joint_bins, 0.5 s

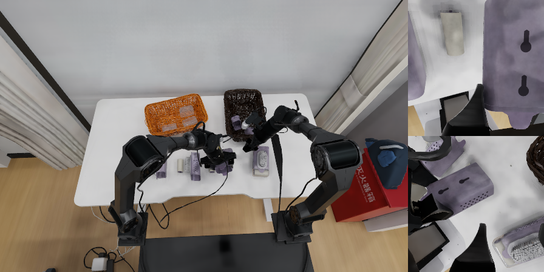R joints 7 97 -58 29 54 -56, 292 -160 176, -2 40 -92, 75 -61 -28, 63. L joints -51 113 -70 -23 39 -34, 217 -47 126, -8 -36 -93, 1 -93 36, 72. Camera -148 47 1014, 50 -2 -87, -1 -100 1

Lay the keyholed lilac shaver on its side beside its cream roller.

135 134 118 158 133 187 159 164 82 185 17 92 252 80
